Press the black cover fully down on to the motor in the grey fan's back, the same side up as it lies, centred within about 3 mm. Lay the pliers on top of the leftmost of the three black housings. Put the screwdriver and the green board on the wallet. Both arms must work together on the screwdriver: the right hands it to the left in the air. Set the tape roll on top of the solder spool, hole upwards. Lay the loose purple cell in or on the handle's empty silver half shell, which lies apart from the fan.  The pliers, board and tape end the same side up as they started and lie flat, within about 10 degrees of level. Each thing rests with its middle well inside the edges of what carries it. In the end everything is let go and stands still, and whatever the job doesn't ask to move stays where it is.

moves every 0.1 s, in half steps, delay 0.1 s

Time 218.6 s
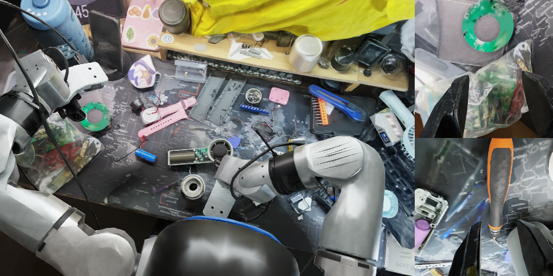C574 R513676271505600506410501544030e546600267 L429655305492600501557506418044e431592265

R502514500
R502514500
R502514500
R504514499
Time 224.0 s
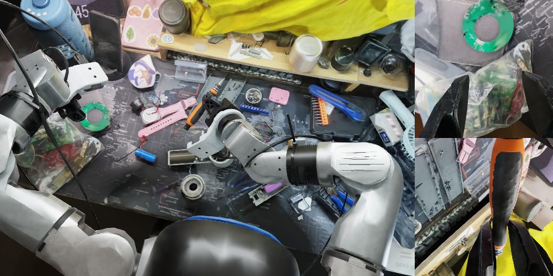C574 R499649313464557574433429523013e553602265 L429655305492600501557506418044e431592265

R495438544546498515490e502520498
R494460522526498509490e500510498
R494476509515498503490
R495486503508498500490
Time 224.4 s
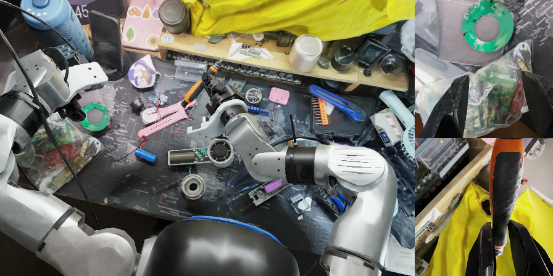C574 R499641320461537584439421506013e553606264 L429655305492600501557506418044e431592265

R495488503506498501490
R494490501506498501490
R494490501506498501490
R496492501
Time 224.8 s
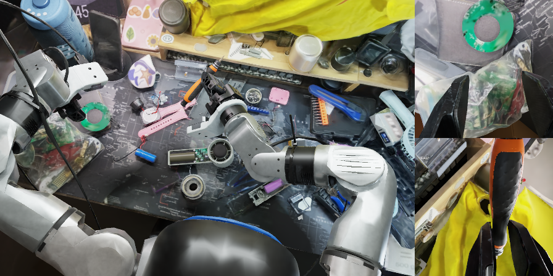C574 R499640320461535585439421504013e553606264 L429655305492600501557506418044e431592265

R498496500
hold
hold
hold
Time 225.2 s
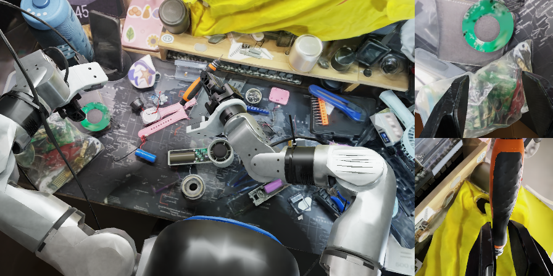C574 R498640321460534585439421503013e553606264 L429655305492600501557506418044e431593265

L522498510500500492500e506500507
L584486529502498469500e517502523
L665466544499496437500e535504541
L737440545492500408500e550508553
L766416529485504391500e556512553
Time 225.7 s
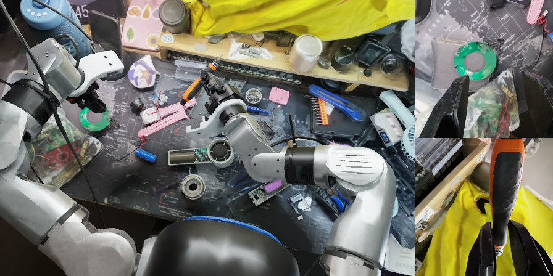C574 R498640321460534585439421503013e553606264 L447652310513599500556493418044e435593269

L743402509480506396500e552512544
L673412498483506420500e537508529
L587444496491504457500e517504513
L530472498496500480500
